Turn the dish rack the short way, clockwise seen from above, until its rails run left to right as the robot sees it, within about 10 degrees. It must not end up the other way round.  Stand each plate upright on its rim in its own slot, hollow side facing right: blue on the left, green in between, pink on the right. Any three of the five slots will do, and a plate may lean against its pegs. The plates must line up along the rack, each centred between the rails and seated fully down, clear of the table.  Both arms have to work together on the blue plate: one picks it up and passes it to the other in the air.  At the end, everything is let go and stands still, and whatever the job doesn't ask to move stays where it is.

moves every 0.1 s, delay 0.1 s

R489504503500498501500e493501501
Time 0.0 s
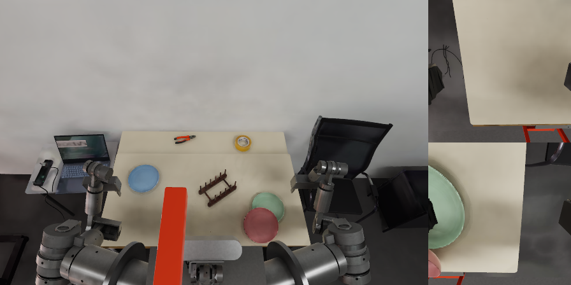C556 R631832392500600503600500502096e639816339 L366834383501600496600499502096e363817333

R459513511499493502500e474503504
R421521518499488503500e450504506
R388522519501483504500e431502506
R364517513502478504500e419497504
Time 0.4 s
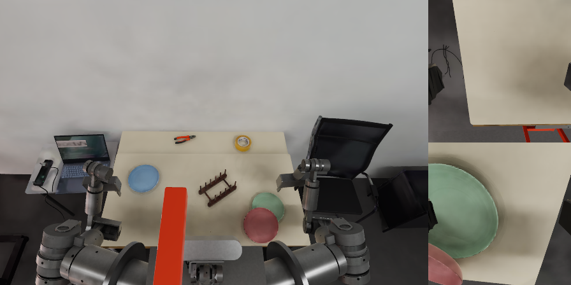C556 R606839397496600502599503515096e625816340 L366834383501600496600499502096e363817333

R353507504505476502500e415490501
R354498495508476501500e419484497
R370490488509478501500e430481494
R399487485508483501500e446482493
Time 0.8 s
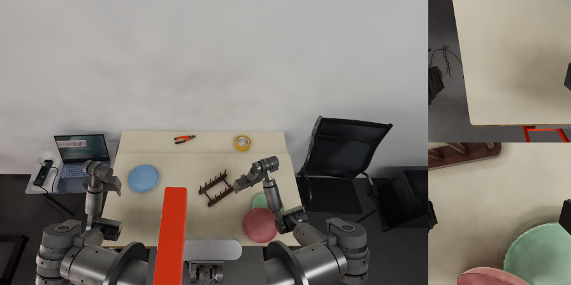C556 R545841398492599509588503548096e592813339 L366834383501600496600499502096e363817333

R441489488505490501500e469488495
R479496495502496500500e489495498
R497499499
hold
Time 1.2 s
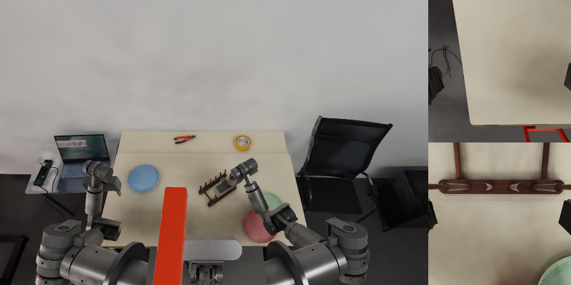C556 R524838394489598514581500559096e579808337 L366834383501600496600499502096e363817333

hold
hold
R498505503500500500470
R497510506500500500470
R499508504500500500491
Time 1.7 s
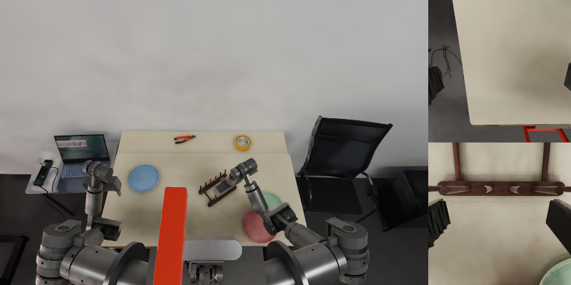C556 R523840395489598514581500559072e579808337 L366834383501600496600499502096e363817333

R499507504
R498508505
R498508505
R499504503
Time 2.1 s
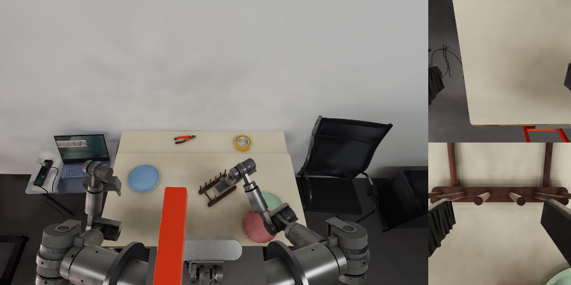C556 R523843397489598514581500559067e580808337 L366834383501600496600499502096e363817333

R499504501
R499507501
R499507501
R499506501
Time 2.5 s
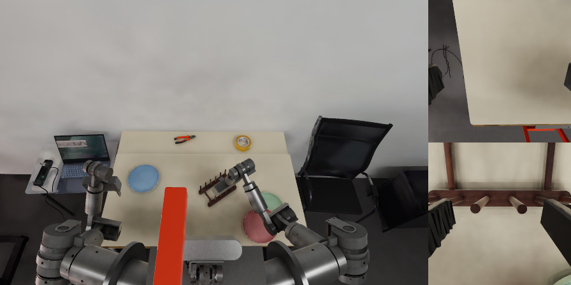C556 R522845398489598514581500559067e580809337 L366834383501600496600499502096e363817333

R500506501
R500506500
R500505500
R500504500
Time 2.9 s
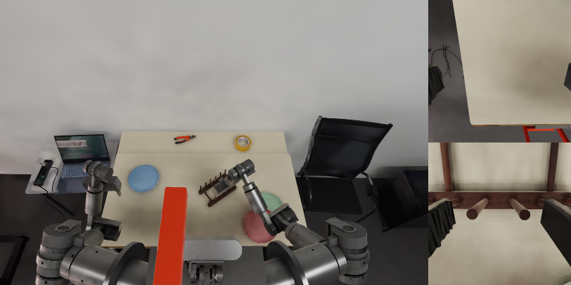C556 R522848398489598514581500559067e580809336 L366834383501600496600499502096e363817333

R500504500
R500504501
R500503501
R499502500
